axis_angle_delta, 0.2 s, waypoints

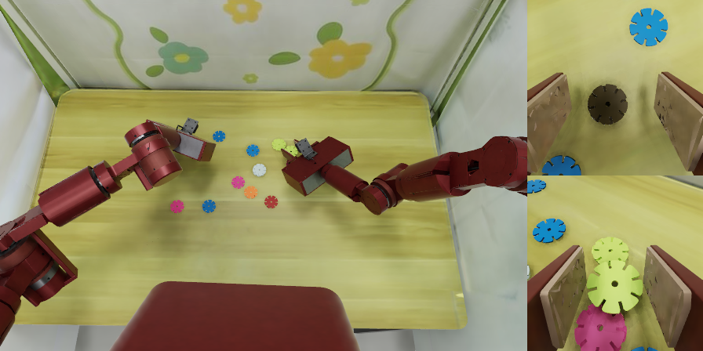R 554 -63 42, 64 52 -57, 64 -77 0, 32. L 559 174 46, 40 -15 -90, -35 -94 0, 48. Camera 120 -11 930, 38 1 -93, 4 -100 0

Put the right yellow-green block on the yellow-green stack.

right position: 1.0 0.8 0.2; rotation: -0.09 -0.69 -0.72 0.2; gripper: 2.5
left position: 0.0 0.2 -0.3; rotation: -0.34 -0.12 0.93 0.5; gripper: 4.8
